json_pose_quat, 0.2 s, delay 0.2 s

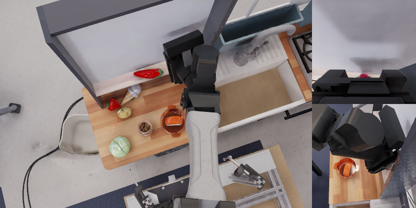R 406 -106 164, 81 9 -58, 11 -99 1, 32. Camera 154 41 966, 19 -7 -98, -29 -96 1
{"arm": {"position": [0.406, -0.106, 0.164], "rotation": [0.021, -0.887, -0.054, -0.459], "gripper": 0.032}}

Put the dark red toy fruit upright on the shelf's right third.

{"arm": {"position": [0.404, -0.105, 0.155], "rotation": [0.019, -0.890, -0.043, -0.454], "gripper": 0.000}}
